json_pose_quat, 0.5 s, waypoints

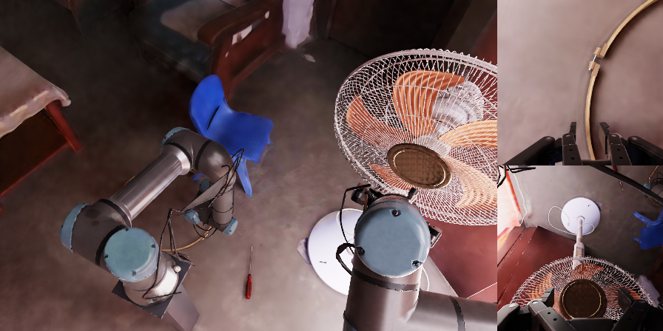R 238 -185 1074, 62 -14 -77, 22 97 0, 88. L 472 411 35, 0 0 -100, -12 99 0, 35. Camera -142 -61 1676, 49 23 -84, 42 -91 0
{"right": {"position": [0.238, -0.185, 1.074], "rotation": [0.334, 0.105, 0.936, -0.040], "gripper": 0.088}, "left": {"position": [0.472, 0.411, 0.035], "rotation": [0.001, -0.062, 0.998, 0.001], "gripper": 0.035}}

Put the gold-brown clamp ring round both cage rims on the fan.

{"right": {"position": [0.238, -0.185, 1.075]}, "left": {"position": [0.470, 0.413, 0.019], "rotation": [-0.001, -0.081, 0.997, 0.001]}}
